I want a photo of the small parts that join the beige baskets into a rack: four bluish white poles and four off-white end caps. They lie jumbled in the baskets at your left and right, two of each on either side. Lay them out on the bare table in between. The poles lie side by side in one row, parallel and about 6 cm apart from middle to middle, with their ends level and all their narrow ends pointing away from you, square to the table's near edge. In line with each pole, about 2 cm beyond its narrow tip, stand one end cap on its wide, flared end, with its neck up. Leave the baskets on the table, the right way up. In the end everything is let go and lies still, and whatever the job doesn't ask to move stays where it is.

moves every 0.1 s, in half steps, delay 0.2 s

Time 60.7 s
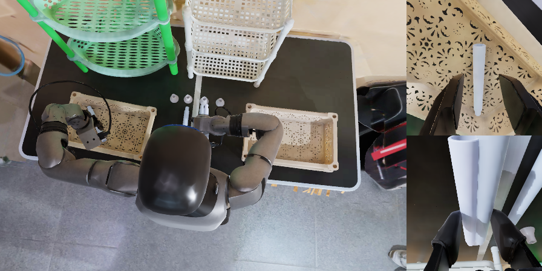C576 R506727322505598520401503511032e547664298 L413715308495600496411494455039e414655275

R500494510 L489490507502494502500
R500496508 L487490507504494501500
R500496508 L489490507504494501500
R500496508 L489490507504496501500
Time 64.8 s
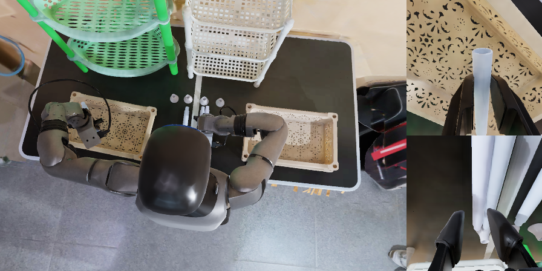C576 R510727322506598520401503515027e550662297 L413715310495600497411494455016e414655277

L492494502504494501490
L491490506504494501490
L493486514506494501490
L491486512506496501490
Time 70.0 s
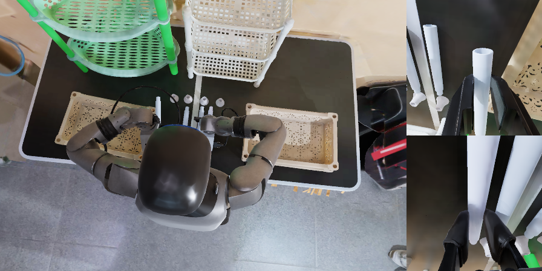C576 R512733323505598520401502515016e550664296 L468713308504600508400504501016e423669287

R519482492 L515524503494504508490
R514486491 L504518507498502509490e516492523
R515490493 L502512510499502506490e512484524
R517492494 L502512508499500506490
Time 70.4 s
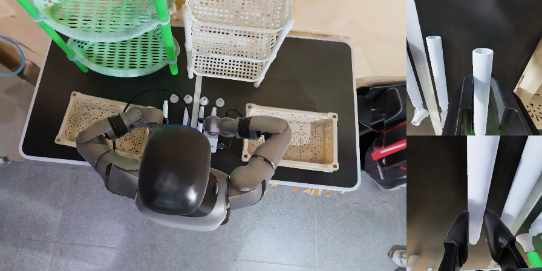C576 R515732321506598519401503515016e553663295 L472718307500600503400500505016e427671291

R515496493 L503512505497498505490
R512498491 L504508509
R512502491 L503508512500500502490e508488517
R510504491 L503508512501500504490e510486518
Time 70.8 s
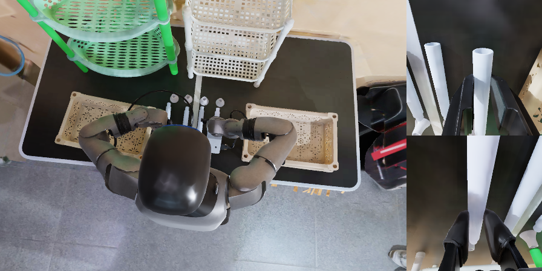C576 R518730320506598520401503516016e556661293 L473720306496600501401496510016e429669295

R508504492 L500510510499500504490
R505504495 L499508506
R503502497 L498500511
R502502498 L499494515
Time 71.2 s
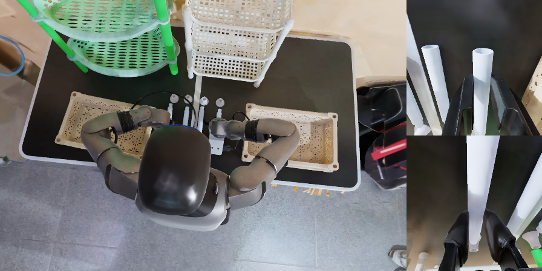C576 R520730319506598520401503515016e557661292 L473722306493600500401493512016e431668297

R502502498 L499494515
R502502498 L499494515
L499494515
L499494513
L501494512
L501494512
L501494512
L501494512
L499494513
L501496512
L500496508
L500496508
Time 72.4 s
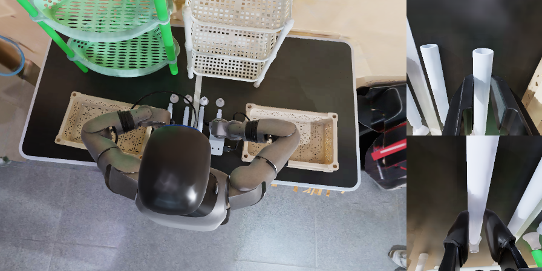C576 R520730319506598520401503515016e557661292 L473723307493600500401493511016e431668297

L499496506
L499496506
L499498506
L499498506
L499498506
L501498504
L501496504
L501496504
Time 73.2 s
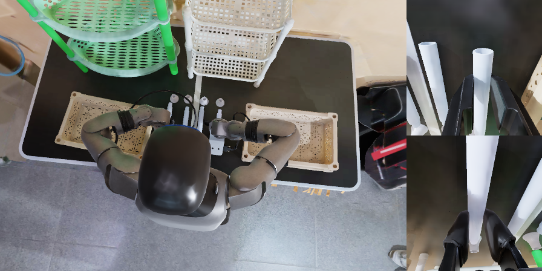C576 R520730319506598520401503515016e557661292 L473723307493600500401493511016e431668297

L501496504
L501498504
L501498504
L501498504
L499498504
R500502500 L500502502
R500504500500498500490 L502508502
R500508502 L504518499500500500490
R501508504500496500490 L505528497500502500490
R500510502 L502530498
R500512502 L498528500e505500505
R498512502 L497518503e503494505
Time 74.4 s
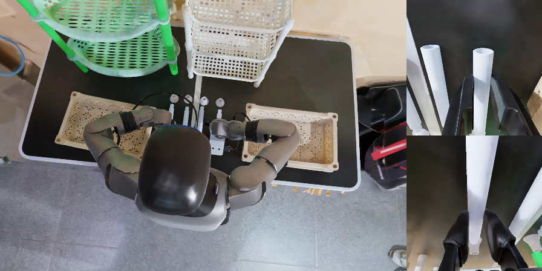C576 R520731319506598520401503514016e557661292 L475725306494600500401494511016e432670297

R498510502 L496514501
R498508502 L496508501
R498506500 L498504502
L498502502502500500519
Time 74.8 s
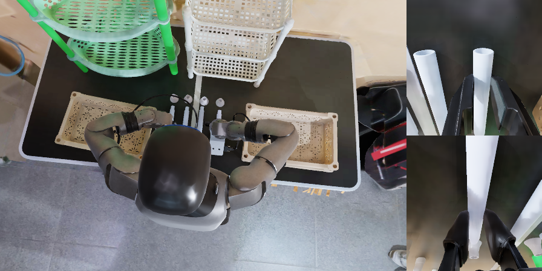C576 R520733319505598520401503513016e557662292 L475728306494600500401494512016e433670298

L498502502502500500519
R498500500500498500519 L498502502502500500515
R500500502500498500519
R500502500500498500516 L496494501
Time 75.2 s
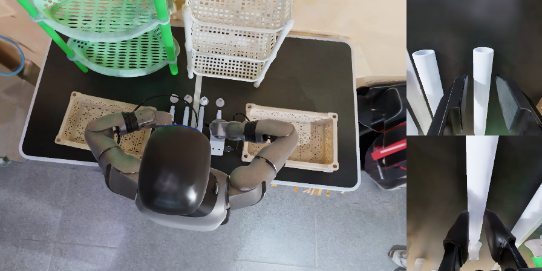C576 R520734319505598520401503513017e557662292 L475728306494600500401494512032e433670298

L498486500
R500492502 L498466500
R498482502 L500450502
R488468503 L490434500500498500509e481454508
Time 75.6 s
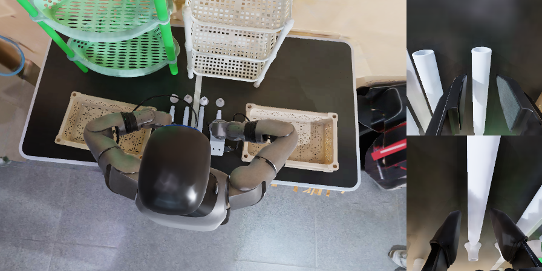C576 R520734319505598520401503512034e557662292 L474727306494600501401494513033e432668298

R479456505 L483426496498500500509e474444504
R459462509 L464428488496500501522
R447474512 L460440478496500499518
R453486511 L464450486498500498510
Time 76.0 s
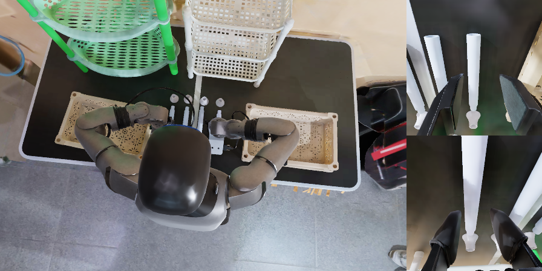C576 R518729320506598520401503512034e556661293 L472716307493600502401493511045e429661298

R466492514500506500500 L473458490500502498518
R470494513 L478464493500502498517
R471496515 L478468493500502498510e483460481
R476496514 L482474494e488464484
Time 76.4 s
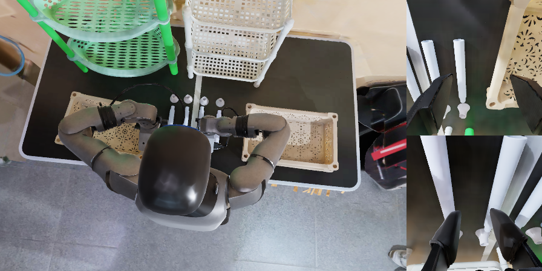C576 R510727321505598519401503511034e551662297 L465707305493600501401493511069e423653294

R480494513 L484482491
R486494509 L488490491
R488494509 L489490496498498498507
R487496507 L489488498498498500507
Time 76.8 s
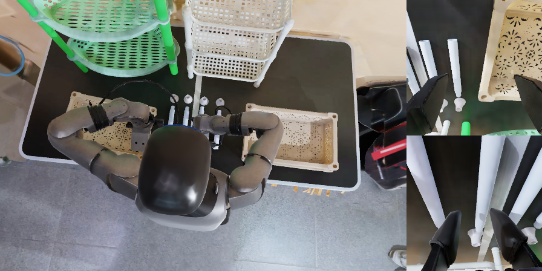C576 R506728322505598519401503512034e547663298 L461703304493600502401493512074e420648292

R485496507 L489486498
R485496507 L489486498
R490494509 L492490500
R494494508 L496494501
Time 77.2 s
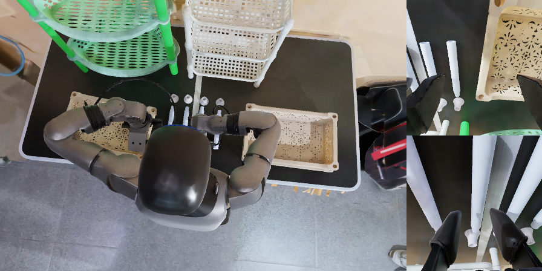C576 R504728322505598519401503512034e545663299 L460701304494600501401494512081e420646290

R495494507
R495494505
R495494505 L497500503
R495494505 L497500503
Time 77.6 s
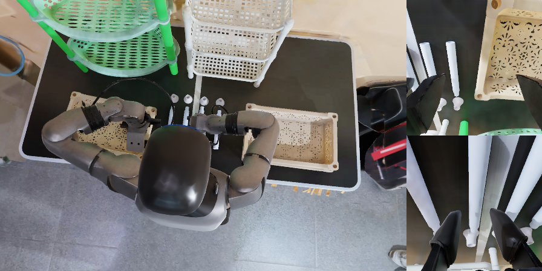C576 R504728322505598519401503512034e545663299 L459700303494600500401494512081e419645289

R495494505
R497494505
R497494505
R497494503
R497496503
R497496503
R497496503
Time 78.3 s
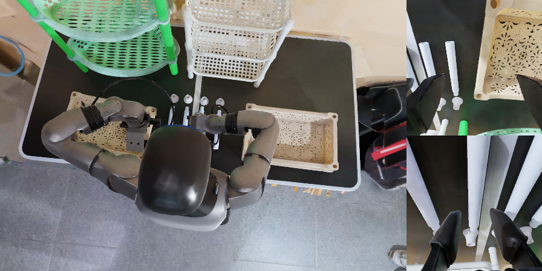C576 R504728323505598520401503513034e544663299 L459700303494600500401494512081e419645289

R498496502
R498496502
R498496502
R498496502
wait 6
R500506500
R500510500
R502522500
R503532497
R503534497
R502530500
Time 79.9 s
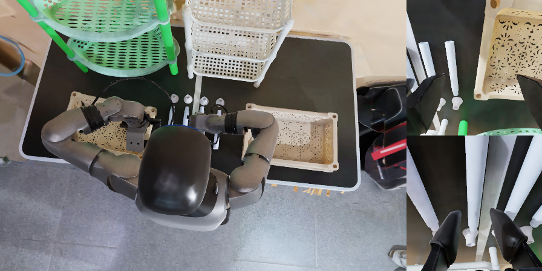C576 R504729323505598520401503513034e544664299 L459700303494600500401494512081e419645289

R502522500
R502516500
R503510497
R501508496
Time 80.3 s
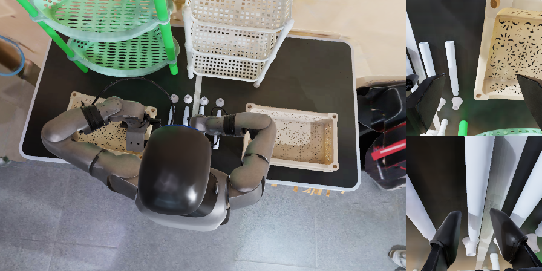C576 R504733323505598520401503513034e543666299 L459700303494600500401494512081e419645289

R501506496500500500466
R501506496500500500466
R501506496500500500480
R501506496500500500485
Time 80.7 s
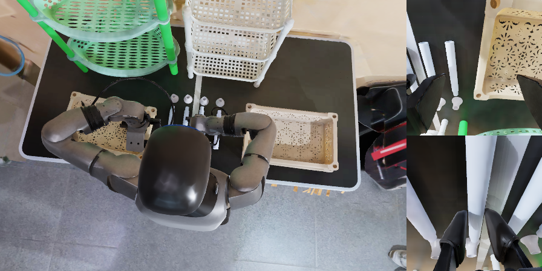C576 R504733323505598520401502513018e543666299 L459700303494600500401494512081e419645289

R503504495500500500485
R503502493500500498485
R504500489
R505498487
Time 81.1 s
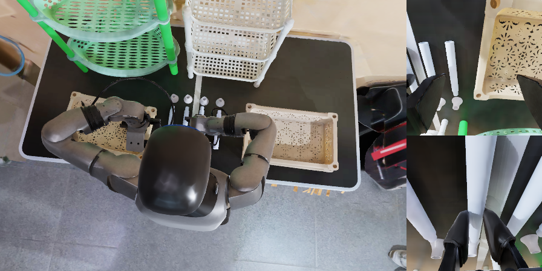C576 R504733323505598520401502514016e543666299 L459700303494600500401494512081e419645289

R505502487
R508508488
R506512490
R505510493
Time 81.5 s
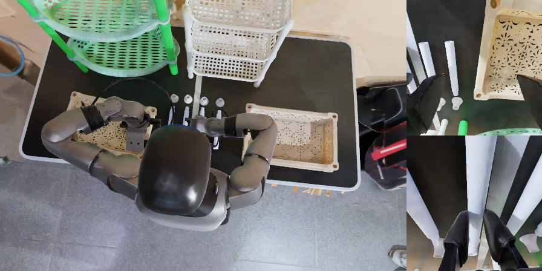C576 R504732322505598520401502514016e544666298 L459700303494600500401494512081e419645289

R503508493
R503506495
R501506496498498500519
R503506495498498500520
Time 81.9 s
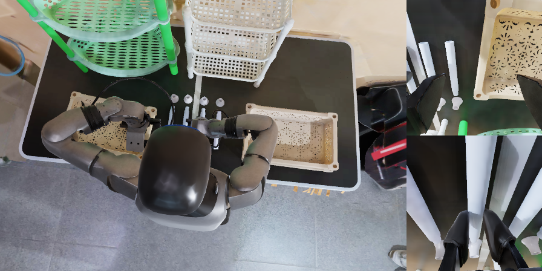C576 R505733321505598520401503514016e544666298 L459700303494600500401494512081e419645289

R503506495498498500516
R503506495
R501498494
R501490494
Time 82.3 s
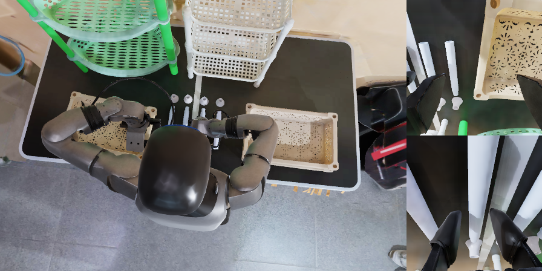C576 R505733321505598520401502513034e545666298 L459700303494600500401494512081e419645289

R501464494
R502442498
R515424494496508501505
R528418489492514502505
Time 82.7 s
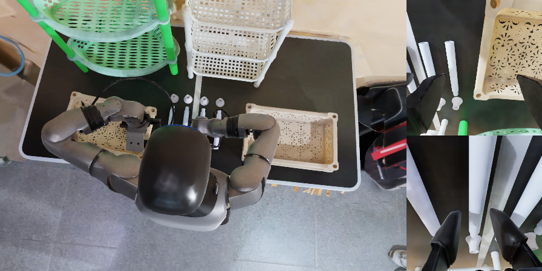C576 R505731321505598520401502513034e545665298 L459700303494600500401494512081e419645289

R550414486486522503513
R562412484485526506510e557426473
R572416482481530506516e561422460
R575424477479532507511
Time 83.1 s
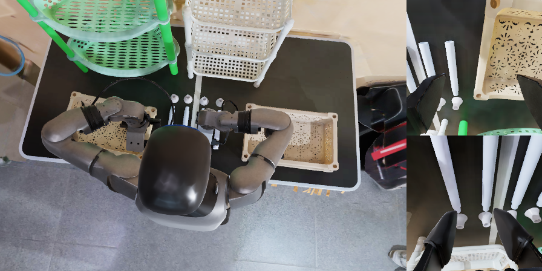C576 R513715321507598517403503523045e553655296 L459700303494600500401494512081e419645289

R572446475477530509516
R565458481481528508511
R550472486485522507507
R543478492489518507511
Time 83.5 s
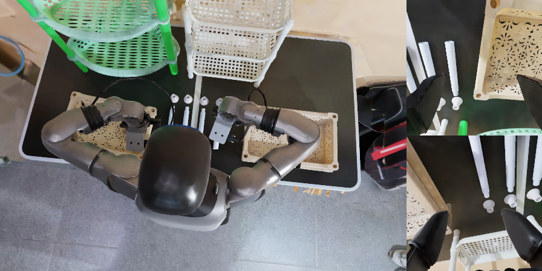C576 R528702317506600506409503542065e563644288 L459700303494600500401494512081e419645289

R540484495491516506510e513476468
R536488496493516506506e510478473
R529496493491514504500
R525502492491512504500
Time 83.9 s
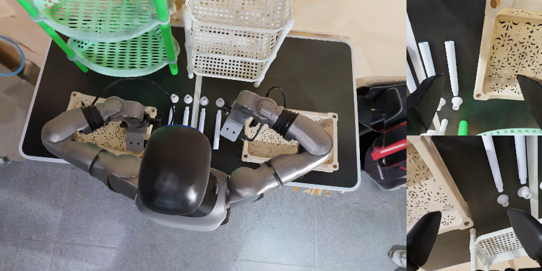C576 R536697316503600500414503552077e568640281 L459700303494600500401494512081e419645289

R520498496495510503500
R520498498495508503500
R518498498495508503500
R518498498495508503500
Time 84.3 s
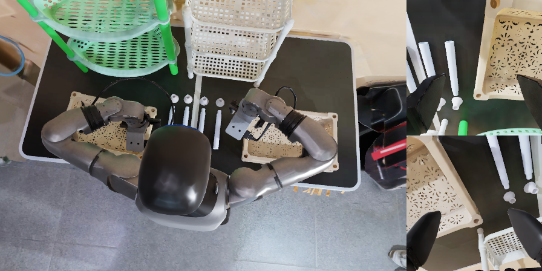C576 R540697315501600497417502556078e569638278 L459700303494600500401494512081e419645289

R518498496494510501500
R514500497496508501500
R508502498498506500500e499490496
R506502501e498490498
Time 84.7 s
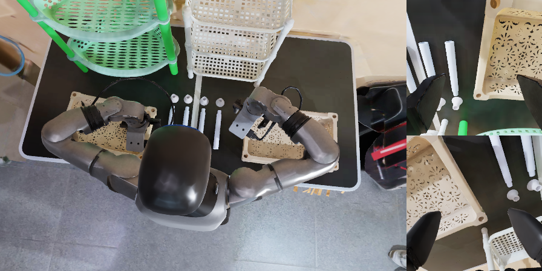C576 R542696314499600495419502559078e569638276 L459700303494600500401494512081e419645289

R503506497
R505510495494504501500
R504506499
R502504500
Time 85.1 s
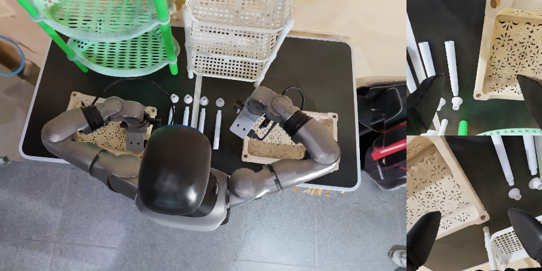C576 R543695314500600495420503560078e569636276 L459700303494600500401494512081e419645289

R502504500
R502504500
R502504500
R502504500
R502504500
R502504500
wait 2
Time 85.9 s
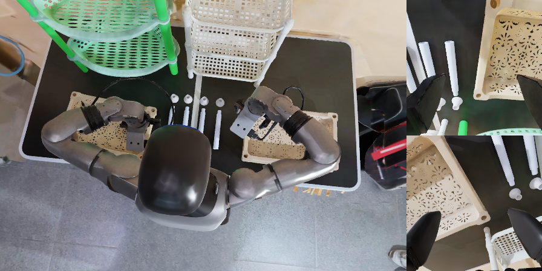C576 R543696314500600495420503560078e569636276 L459700303494600500401494512081e419645289

hold
hold
hold
hold
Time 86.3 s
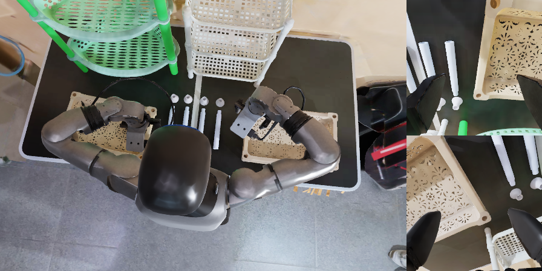C576 R543696314500600494421503561078e569636276 L459700303494600500401494512081e419645289

hold
hold
hold
hold
